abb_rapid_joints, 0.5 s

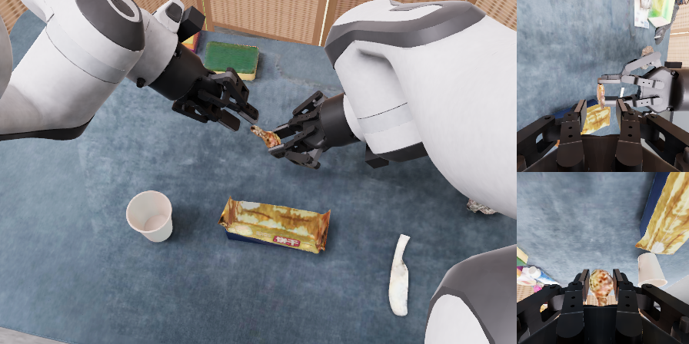R joints 14 13 0 -131 67 132 6, 500 -8 150, 0 71 -71, -100 0 0, 27. L joints -15 5 10 -132 -59 124 -10, 499 62 203, 0 -70 -71, 0 -71 70, 36. Camera 99 -42 823, 45 8 -89, 18 -98 0
T_ROB_R: MoveAbsJ [13.6,12.5,-0.3,-131.0,67.2,131.7,5.8], vmax, fine, tool0;
T_ROB_R: g_MoveTo 27.4;
T_ROB_L: MoveAbsJ [-15.5,4.9,9.9,-132.5,-59.1,124.1,-9.9], vmax, fine, tool0;
T_ROB_L: g_MoveTo 35.5;

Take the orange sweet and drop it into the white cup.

T_ROB_R: MoveAbsJ [13.7,12.2,-0.3,-131.2,67.2,131.8,5.9], vmax, fine, tool0;
T_ROB_R: g_MoveTo 0.1;
T_ROB_L: MoveAbsJ [-16.0,5.8,9.5,-132.5,-60.3,125.0,-9.3], vmax, fine, tool0;
